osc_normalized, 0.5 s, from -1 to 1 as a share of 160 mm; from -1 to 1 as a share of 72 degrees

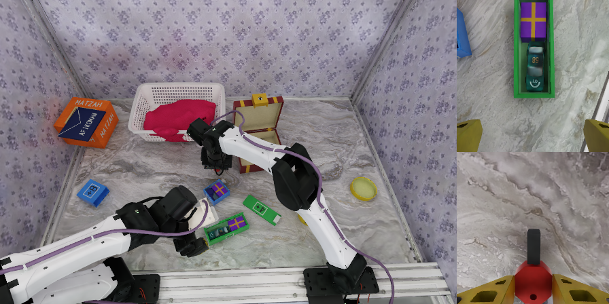R 382 40 42, 24 0 -97, -8 -100 -2, 25. L 130 95 99, 18 -46 -87, -93 -36 0, 73. Camera -122 35 848, 57 -4 -82, -4 -100 2

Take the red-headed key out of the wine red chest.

[-0.005, 0.014, -0.070, -0.001, 0.011, 0.000, 0.69, 0.000, 0.000, 0.000, 0.000, 0.000, 0.000, -0.56]
